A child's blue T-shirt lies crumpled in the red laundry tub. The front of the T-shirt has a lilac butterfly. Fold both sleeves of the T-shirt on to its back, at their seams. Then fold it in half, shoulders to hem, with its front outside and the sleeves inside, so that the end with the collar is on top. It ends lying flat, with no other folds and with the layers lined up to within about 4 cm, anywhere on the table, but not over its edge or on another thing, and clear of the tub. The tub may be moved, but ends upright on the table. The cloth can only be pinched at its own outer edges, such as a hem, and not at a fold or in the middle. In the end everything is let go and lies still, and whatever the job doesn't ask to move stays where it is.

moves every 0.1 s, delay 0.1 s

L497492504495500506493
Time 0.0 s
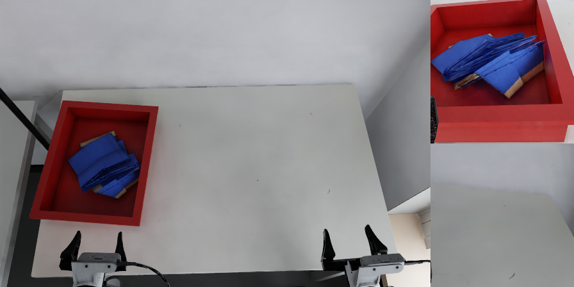C564 R574715296497519598600493504094 L429722298500532595600509497094

L494484508490500513493
L492474515488501517490
L491462521489502519493
L490462527489503519489
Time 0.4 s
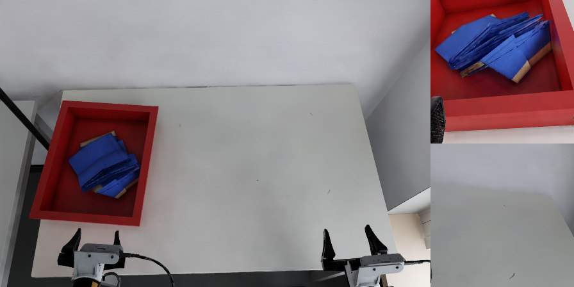C564 R574715296497519598600493504094 L427721300496547588597522493082

L489466531488504519492
L487471536487505518488
L485474540486506517491
L484479543486508515487
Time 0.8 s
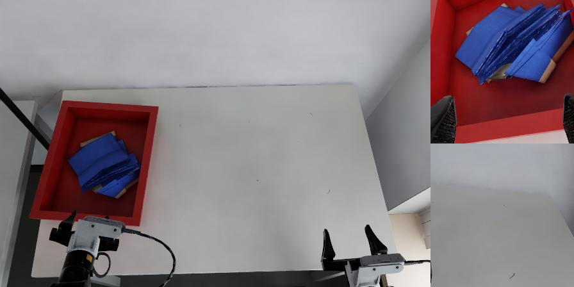C564 R574715296497519598600493504094 L423716308489559580591538485068

L485482544487508513491
L490485534491507509500
L489488534492506508490
L487492536491507508490
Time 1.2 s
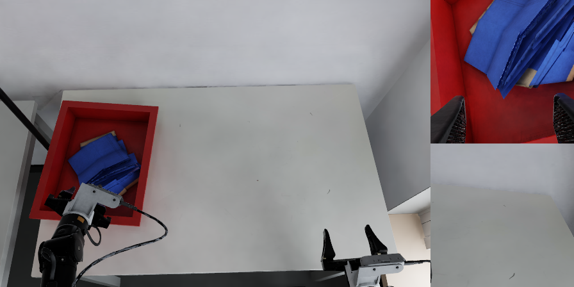C564 R574715296497519598600493504094 L419716320487572568584545470056

L487489535492507508495
L486491536492507507489
L486494537492508507489
L485495538492508507494
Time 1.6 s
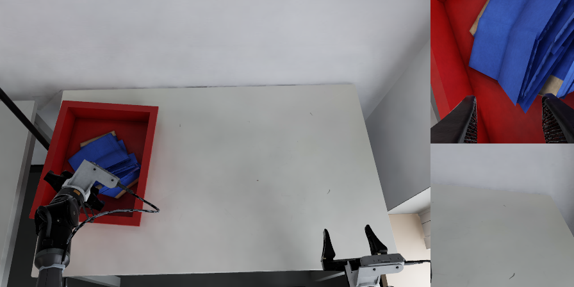C564 R574715296497519598600493504094 L414719331486580559578546457041

L485496539493509506489
L485496539493510506490
L485496539493510506495
L491490527496507503500
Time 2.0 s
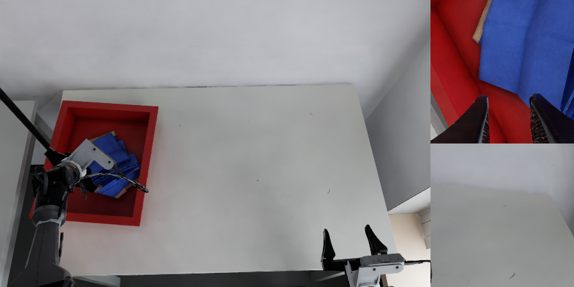C564 R574715296497519598600493504094 L408725343486586549570544443029

L492491526496507503500
L491494528495509503500
L489497533494510503500
L492491523497508503500
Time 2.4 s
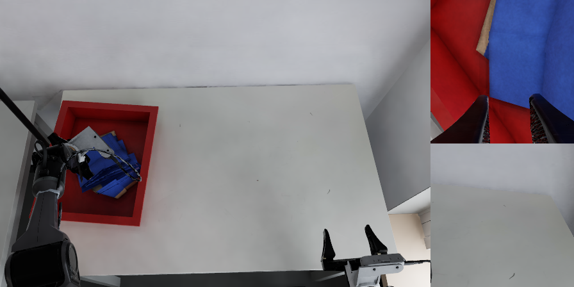C564 R574715296497519598600493504094 L405731353487590541563539433029

L493492521496508502500
L492494523495509502500
L490497527493511502500
L491498524493511501500
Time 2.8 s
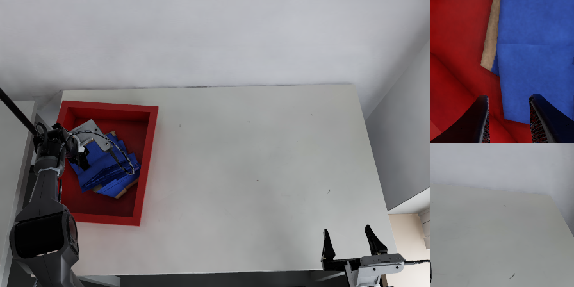C564 R574715296497519598600493504094 L401740361489594533556533424029

L493494519493511500500
L494488515495509500500
L497482512497508500500
L499476509499506500500
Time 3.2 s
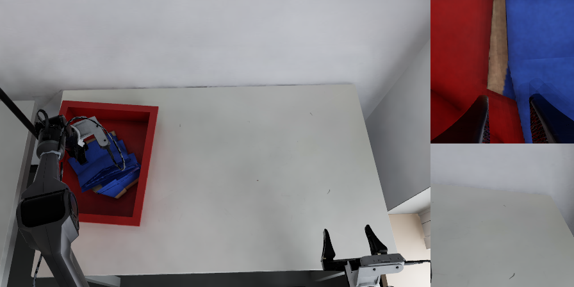C564 R574715296497519598600493504094 L398750367492597523547524415029

L500473508499505499500
L500470508498505499500
L501471505498505499500
L502472503497505499500
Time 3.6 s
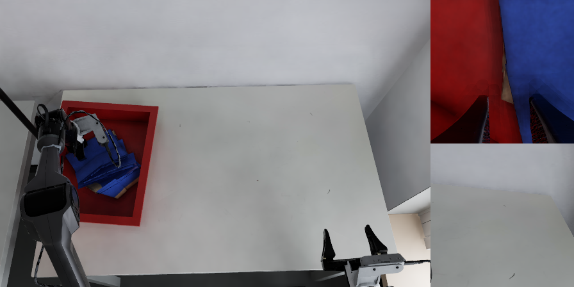C564 R574715296497519598600493504094 L396753371494598519542520412029

L502474502497505499500
L502475502497505499500
L502475500497504499500
L502474499499503499500
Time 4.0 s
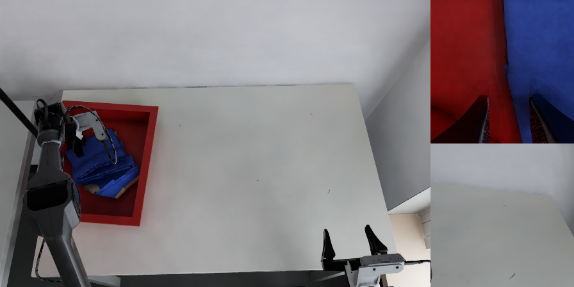C564 R574715296497519598600493504094 L396753373495599516539517409029

L503474497
L503474495
L503474495
L503474495
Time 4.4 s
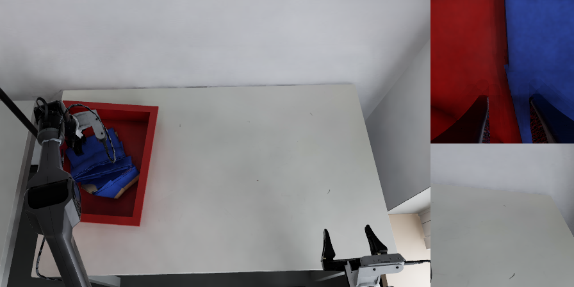C564 R574715296497519598600493504094 L395753374495599516537516409029

L503474495
L503474495
L504474494
L504474494
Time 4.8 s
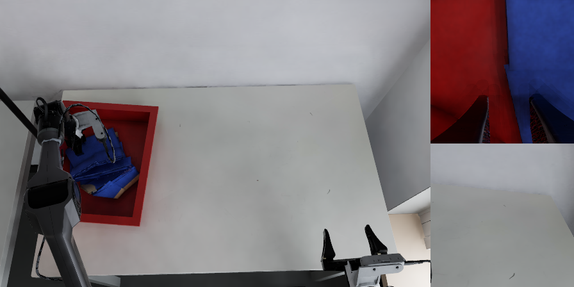C564 R574715296497519598600493504094 L395753374495599516537516409029

L504474494
L504474494
L504474494
L504474494
L503476495
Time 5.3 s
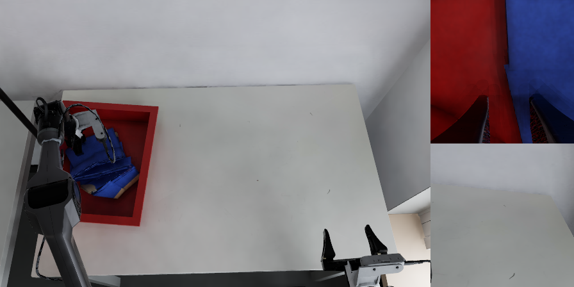C564 R574715296497519598600493504094 L395753374496599515537516409029

L503477497
L502480500
L502486502
L501493503
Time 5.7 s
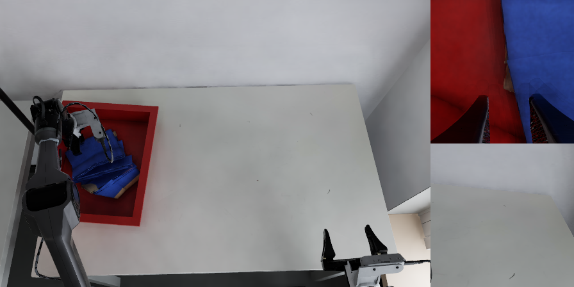C564 R574715296497519598600493504094 L396749372496599514537515408029

L500497503
L500499502
hold
hold
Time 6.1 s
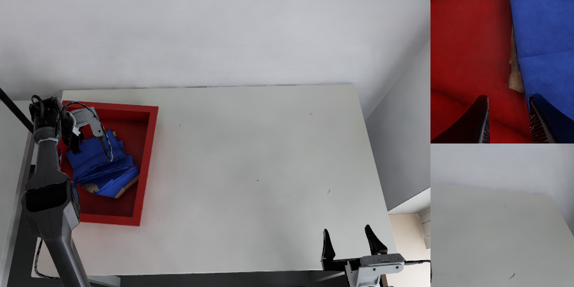C564 R574715296497519598600493504094 L396747373496599515537516408029

hold
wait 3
L501503498499497498500
L502506497498494497500
L502508496497492496500
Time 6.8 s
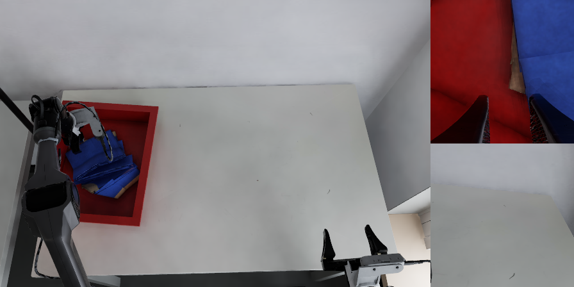C564 R574715296497519598600493504094 L396747373497599516538516409029

L503510495497491496500
L502511495497493496500
L502512496498494497500
L502514495497495497500
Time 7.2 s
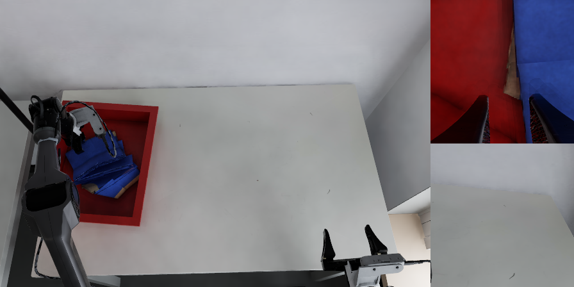C564 R574715296497519598600493504094 L397748372499599514545513412029

L502516495497495497500
L502517495497495497500
L501517495497495497500
L501513496498497498500
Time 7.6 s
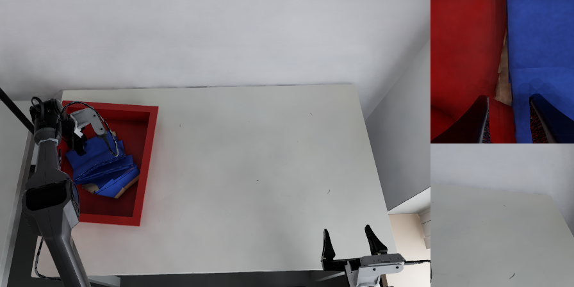C564 R574715296497519598600493504094 L398751371501599512549510413029

L501512497498498498500
L501512498
L500512498
L500512498
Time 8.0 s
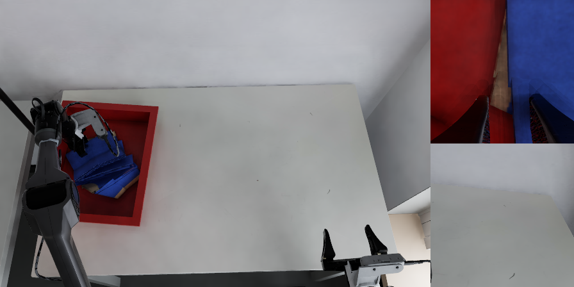C564 R574715296497519598600493504094 L398753371502599511550508414029

L500514498
L500516498
L501517497
L501518496
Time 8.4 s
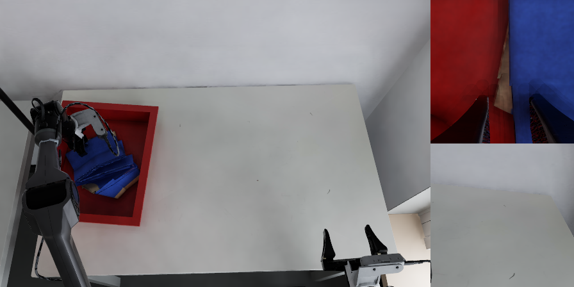C564 R574715296497519598600493504094 L398753372502599512550510414029

L500500500500500500500
L500500500
L500502499
L500502500
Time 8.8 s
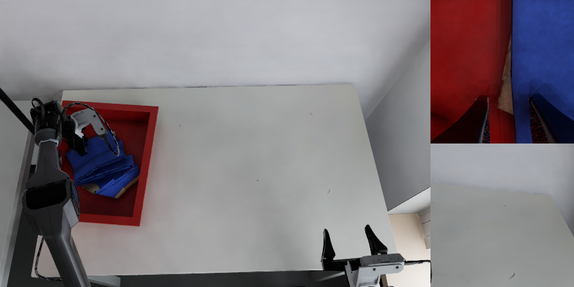C564 R574715296497519598600493504094 L397753372502599513550511414029

L500504499500500500486
L500506499499500500486
L500506498499500500478
L501505498499500500484
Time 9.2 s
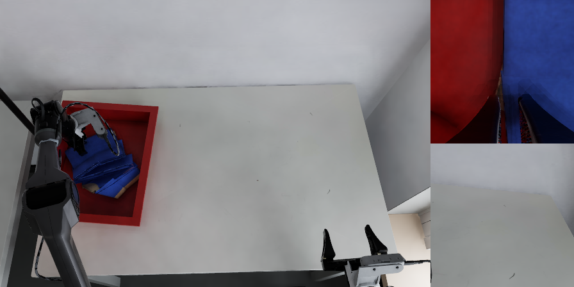C564 R574715296497519598600493504094 L397753372502599513550511414014

L501505498499500500489
L501505498499500500489
L500505498499500500489
L500505498
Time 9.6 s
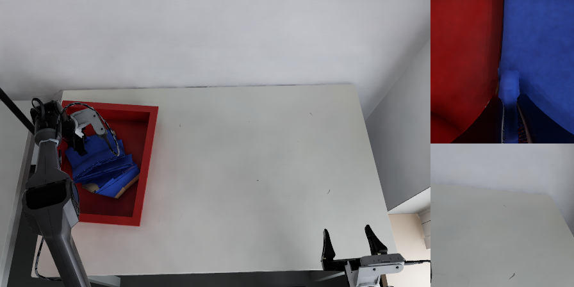C564 R574715296497519598600493504094 L397753372502599513550511414012

L501504498
L501504498
L501503498
L501503498
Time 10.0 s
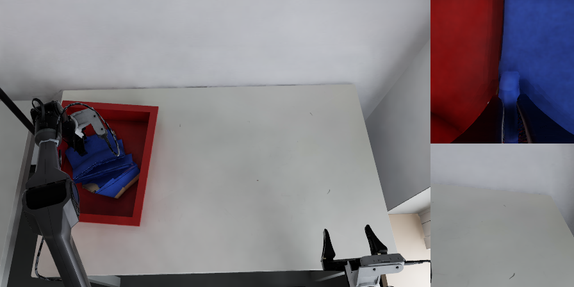C564 R574715296497519598600493504094 L397753372501599513551511414012

L501502498
L501502499
L501502499
L500502499
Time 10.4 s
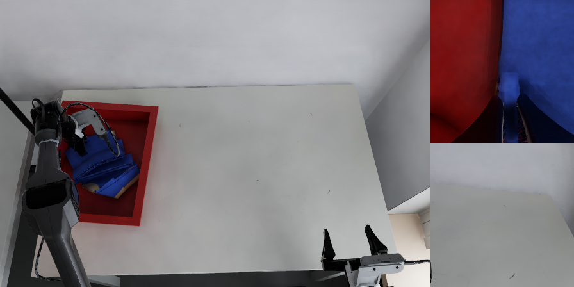C564 R574715296497519598600493504094 L397753372501599513551511414012

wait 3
L503498495
L506494490
L509495485
L511496484
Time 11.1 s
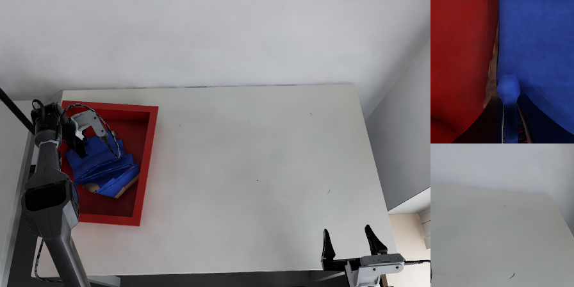C564 R574715296497519598600493504094 L398753370502599512551510414012

L511495485
L511495487
L508495492502500500514
L504495499
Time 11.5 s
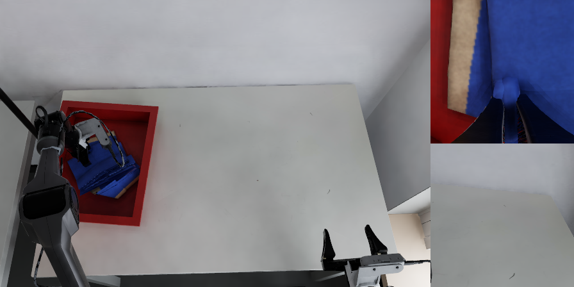C564 R574715296497519598600493504094 L402753362502599510550508414014

L502495504503500500496
L501496504502499500490
L501495504502499500495
L501494504
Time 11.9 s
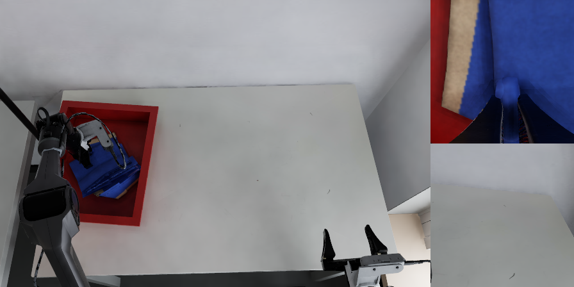C564 R574715296497519598600493504094 L402753362502599511550508414013

L501495504
L500495504
L500496503502500500513
L500496503502500500513
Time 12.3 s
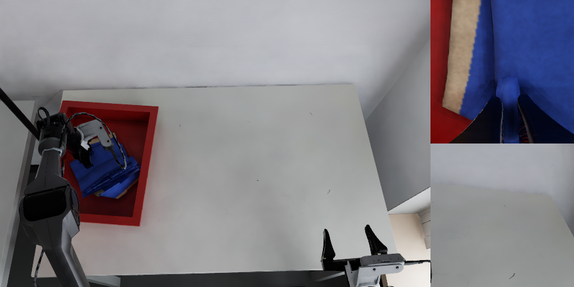C564 R574715296497519598600493504094 L403753362502599511550509414016

L500497502501500500507
L500498501
hold
hold
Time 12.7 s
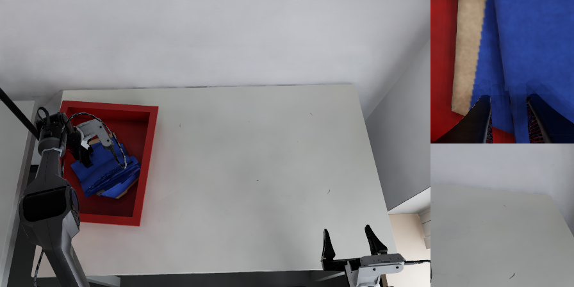C564 R574715296497519598600493504094 L403753363502599512551510414025

L498488503
L496477505
L492480510499505502500
L488489512498509505500
